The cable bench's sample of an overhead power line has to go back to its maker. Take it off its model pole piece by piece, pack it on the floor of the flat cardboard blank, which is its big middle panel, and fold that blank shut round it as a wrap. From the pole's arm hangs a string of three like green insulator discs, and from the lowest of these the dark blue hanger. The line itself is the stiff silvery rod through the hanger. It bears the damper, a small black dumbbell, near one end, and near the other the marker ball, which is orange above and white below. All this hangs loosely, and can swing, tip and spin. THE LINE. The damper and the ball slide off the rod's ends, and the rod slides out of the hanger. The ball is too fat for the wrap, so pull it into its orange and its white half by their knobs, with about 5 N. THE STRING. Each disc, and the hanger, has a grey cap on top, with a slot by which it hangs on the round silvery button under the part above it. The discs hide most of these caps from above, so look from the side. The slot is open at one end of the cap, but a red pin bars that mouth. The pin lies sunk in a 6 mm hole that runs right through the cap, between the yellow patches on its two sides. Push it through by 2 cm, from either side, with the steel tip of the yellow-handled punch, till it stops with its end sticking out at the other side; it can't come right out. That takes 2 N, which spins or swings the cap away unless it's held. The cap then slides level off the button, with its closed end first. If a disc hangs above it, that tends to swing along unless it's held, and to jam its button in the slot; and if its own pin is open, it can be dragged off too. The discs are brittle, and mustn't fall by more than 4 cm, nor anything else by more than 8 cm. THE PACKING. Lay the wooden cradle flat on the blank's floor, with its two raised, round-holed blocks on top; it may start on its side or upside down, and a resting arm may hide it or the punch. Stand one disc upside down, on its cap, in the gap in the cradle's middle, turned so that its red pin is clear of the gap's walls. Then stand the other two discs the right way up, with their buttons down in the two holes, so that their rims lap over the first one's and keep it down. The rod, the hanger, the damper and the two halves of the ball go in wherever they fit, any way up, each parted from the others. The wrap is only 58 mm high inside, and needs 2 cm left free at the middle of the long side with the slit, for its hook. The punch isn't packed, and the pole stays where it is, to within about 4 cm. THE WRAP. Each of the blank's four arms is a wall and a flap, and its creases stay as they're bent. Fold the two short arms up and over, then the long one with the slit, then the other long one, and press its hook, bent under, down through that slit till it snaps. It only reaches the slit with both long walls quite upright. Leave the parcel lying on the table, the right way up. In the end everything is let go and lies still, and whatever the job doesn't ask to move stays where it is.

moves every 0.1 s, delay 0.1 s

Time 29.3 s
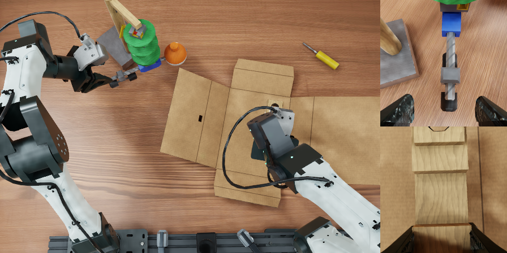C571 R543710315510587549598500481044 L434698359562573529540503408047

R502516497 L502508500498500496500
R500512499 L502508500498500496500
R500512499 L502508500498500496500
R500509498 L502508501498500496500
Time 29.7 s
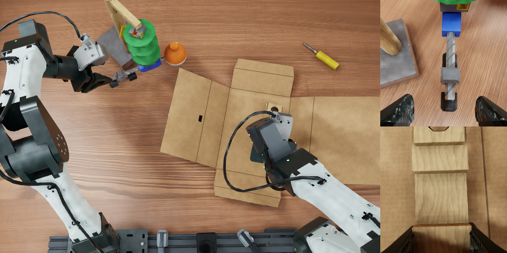C571 R543717315511586549598499480044 L434698359562573529540503408047

R500507499 L502508501498500497500
R500507500 L502506501499500497500
R500509500 L502504501500500497500
R500510499 L502503500500500497500
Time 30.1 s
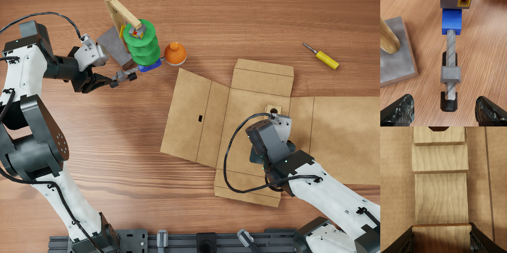C571 R543720315511586550598499480044 L434699359562573528540502408047

R500508499 L503504500499500497500
R500505499 L503504500499500497500
R500502499 L502504500499500497500
R501502498 L503504500499500497500
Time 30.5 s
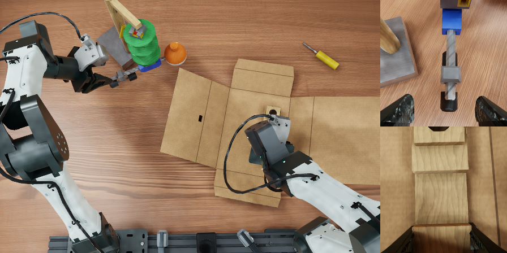C571 R543722315511586550598499480044 L434699359562573528540502408047

R500502498 L502503500499500497500
R500502498 L502504500499500497500
R500502498 L502503500499500497500
R501502498 L502504500500500497500
R501502498 L502503501500500497500
R500502498 L503504500499500497500
R500502498 L503504500499500497500
R500502498 L502503500499500497500
R500502498 L502504500499500497500
R500502498 L502503500499500497500
R501502498500500499519 L502504500499500497500
R500502498500499500519 L502504501500500497500
R500502498500499500517 L502503501500500497500
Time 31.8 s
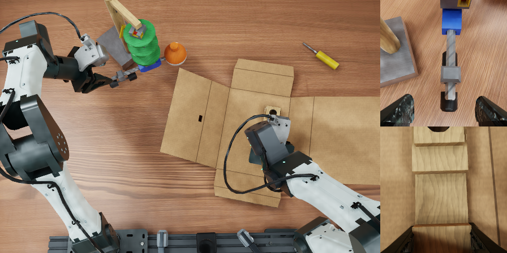C571 R543722315511586550598499479044 L434699359562573528540502408047

R499502498 L503504500499500497500
R499502497 L503504500499500497500
R499502497 L503504500499500497500
R499502497 L502504500499500497500
R499502497 L502504500499500497500
R499502497 L502503500499500497500
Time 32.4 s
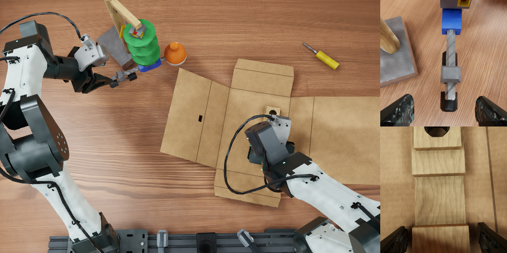C571 R544721315512585551598499479061 L434699359562573528540501408047

R499502497 L503502500500500497500
R499489497 L502502500
R499477497 L502502500500500497500
R497464501 L502502500500500497500
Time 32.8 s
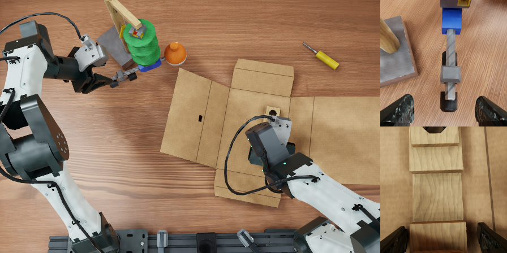C571 R545721313513587549598498479062 L434699359562573528540501408047

R492453511504499503500 L502502500
R479453530509492505500 L502502500
R469461541511486506500 L502502500
R474473534508486504500 L502503500
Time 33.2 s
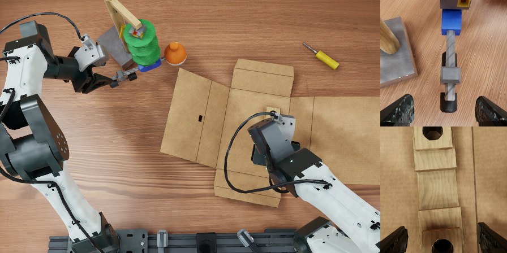C571 R545714312512588546598496480062 L434699359562573528540501408047

R474478533506483503500 L502503499
R471476536507480504500 L501503499
R474476534507483504500 L501503499
R473475535507482503500 L500503498
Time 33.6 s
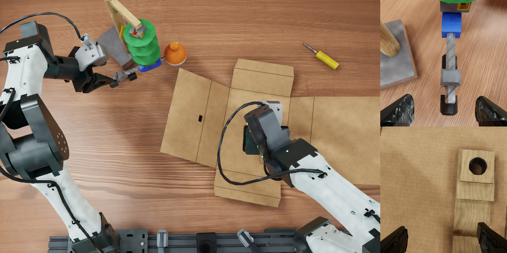C571 R535710321500585552600501499062 L434699359564572528539501408047

R471475538507480504500 L500503498
R475476534507484504500 L500503498
R474475535508482504500 L501504498
R471474538508480504500 L501504499
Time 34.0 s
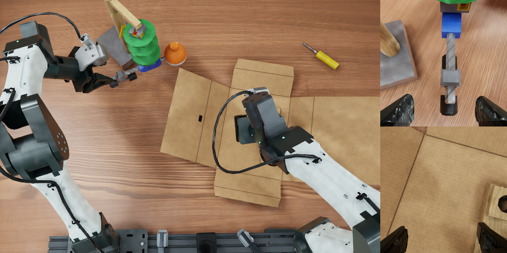C571 R528708328488584553599503516062 L434699359564572528539501408047

R475475535508483504500 L501504498
R474474535508482504500 L500504498
R471473537508480504500 L500504498
R475474534508483504500 L500504498
